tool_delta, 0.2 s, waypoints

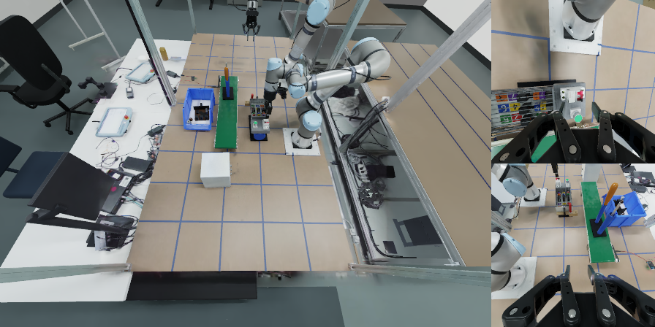R 69 680 1487, -2 88 -47, -100 0 3, 40. L 177 814 827, 0 97 -23, 2 -23 -97, 59. Camera 1032, 4 87 49, 100 -5 0

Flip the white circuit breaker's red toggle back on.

R500500500500500500499 L504504502499500497501
